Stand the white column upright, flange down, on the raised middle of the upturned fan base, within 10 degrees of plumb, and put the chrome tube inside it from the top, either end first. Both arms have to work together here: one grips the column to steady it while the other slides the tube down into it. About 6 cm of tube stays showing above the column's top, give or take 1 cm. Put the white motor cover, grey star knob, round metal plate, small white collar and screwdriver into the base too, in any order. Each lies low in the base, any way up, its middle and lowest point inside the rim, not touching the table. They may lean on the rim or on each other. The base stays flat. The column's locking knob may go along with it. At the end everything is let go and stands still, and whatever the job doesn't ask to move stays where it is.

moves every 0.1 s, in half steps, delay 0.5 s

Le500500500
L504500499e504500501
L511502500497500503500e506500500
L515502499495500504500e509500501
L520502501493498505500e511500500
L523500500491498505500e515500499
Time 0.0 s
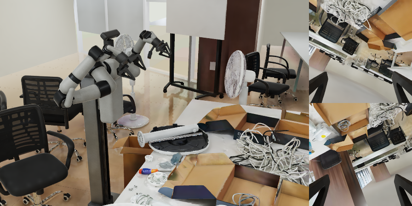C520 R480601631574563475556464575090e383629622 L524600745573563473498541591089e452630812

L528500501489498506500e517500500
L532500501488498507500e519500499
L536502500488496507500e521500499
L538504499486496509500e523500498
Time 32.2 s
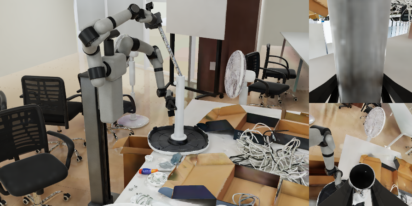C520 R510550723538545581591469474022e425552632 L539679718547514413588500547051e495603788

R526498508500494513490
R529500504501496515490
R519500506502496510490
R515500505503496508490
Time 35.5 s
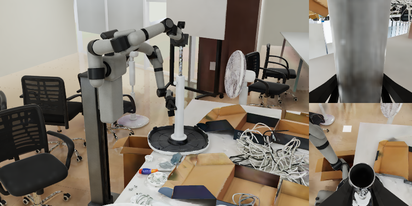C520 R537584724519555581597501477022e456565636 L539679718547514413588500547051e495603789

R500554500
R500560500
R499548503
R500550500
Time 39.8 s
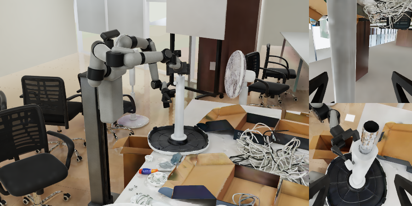C520 R533623705511562577599491493090e450579623 L537673742557524421581502559088e482590799

R498546467487484492500 L523480545507482508500
R498548465487486494500 L525480551509480507500
R496554461482480492500 L526482554510478511500
R498546465485484495500 L525478546509480507500
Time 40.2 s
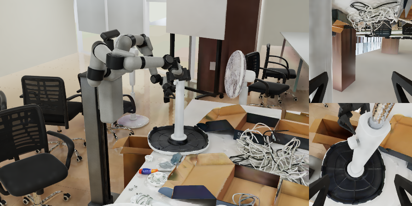C520 R532633698505571571598483510090e450582622 L542671754566536434569504572088e473584803

R495548468487484494500e504526492 L530476547509480507500
R495554463484478491500e505528492 L531480555510476511500
R495546470488484496500 L530478549508480505500
R498546465485484495500 L523482541508484504500
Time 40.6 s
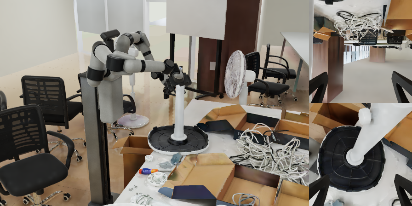C520 R532641691503577564595478523090e450584621 L545669763570546445560504580088e468580804

R495554463483478489500 L521486541509482507500
R495546470487484494500 L519486534508486504500
R494546472488488496500 L514486516504494499500
R497538475487486494500 L504498505
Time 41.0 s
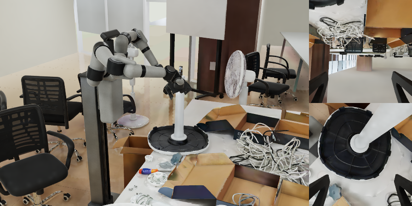C520 R531651684499583556591477536090e451588620 L551666773573553458548503588088e462576805

R497536475490486495500 L502498506
R498534477492490496500 L504498505
R497522486495494498500 L504498505
R498516490495496498500 L504498505
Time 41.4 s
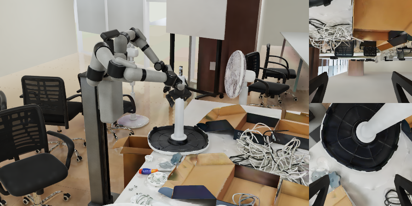C520 R530660677498589546582475551090e452591620 L553664778574558465542501591088e460575805

R500516489495494498500 L503498503
R498518490495494498500 L503498501
R498518490497496499500 L503498501
R498516490497496499500
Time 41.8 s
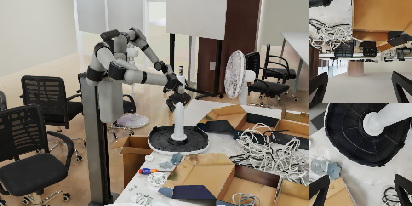C520 R530665674498591541578476558090e452592620 L553665778574558466542501591088e460575805

R500516487495496498500
R500514489495496498500
R499510496
R499508498
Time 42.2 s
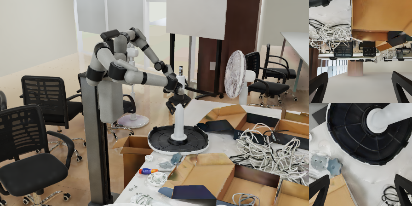C520 R530667672498593538575476562090e453593620 L553665778574558466541501591088e460575805

R499506498
R501506497
R499504498
R499504498
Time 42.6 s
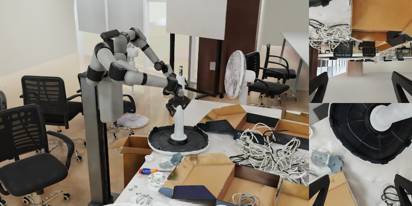C520 R530669671498593535573477564090e453593620 L554664778574558466541501591088e460575805

R499504496
R499504496
R499504498
R499504498
R499504496
R499504496
R499504498
R501512496e503504501
R503536486492498496500e508508504
R504570477485494493500e514514510
R502596471479488490500e523520515
R503610467476482487500e526524520
R500612464473476484500e530526523
R495610462471470485500e529526526
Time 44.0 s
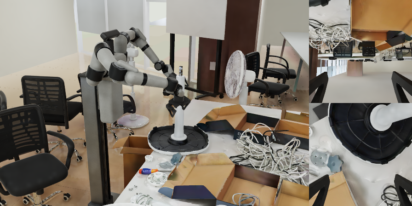C520 R531671669500594533572477565090e454594621 L554664778574558467541500591088e460575805

R495602462472464487500e529526528
R495590463474462488500e527524528
R491574469479460490500e524520525
R491560476483464494500e518518521
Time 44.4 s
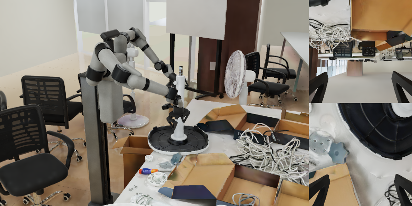C520 R531693662506598516562483577090e458598624 L554664778574558467541500591088e460575805

R495542481485472495500e514512516
R497524491492482496500e509506512
R499510496497492499500e504502505
R504502494
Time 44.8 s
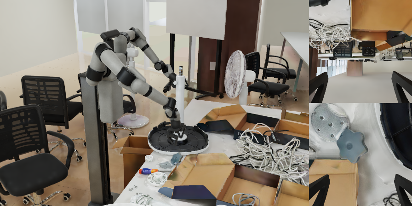C520 R529713652514599499534496594090e463603629 L554664778574558467541500591088e460575805

R504500494
hold
hold
hold
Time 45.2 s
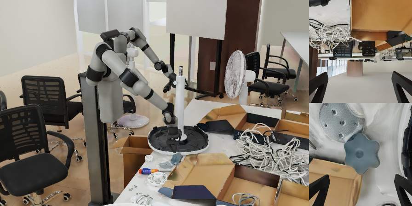C520 R528718651516599496523500597090e465605631 L554664778574558467541500591088e460575805

R504510499500486500500
R506520500500472500500
R503542503500474500500
R498558507501480502500
R491570505501490504500
R491570505
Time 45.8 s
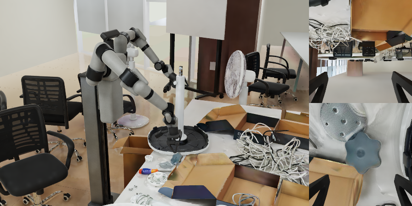C520 R529718650517599497517500599090e467607633 L554664778574558467541500591088e460575805

R494556506
R499542509
R505520507501500497460
R505504502499500498460
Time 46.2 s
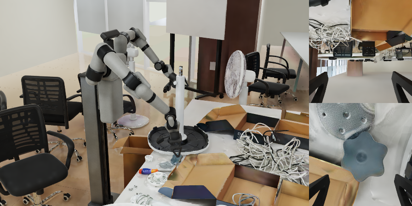C520 R530729650517599498505501600090e469613637 L554664778574558467541500591088e460575805

R504498501499500498460
R504498499499500498460
R506498498499500498460
R506498498499502498460
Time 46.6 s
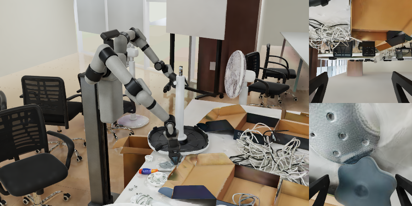C520 R528737651515599499504500600073e470619640 L554664778574558467541500591088e460575805

R504474499
R504450499
R508424499
R504416488
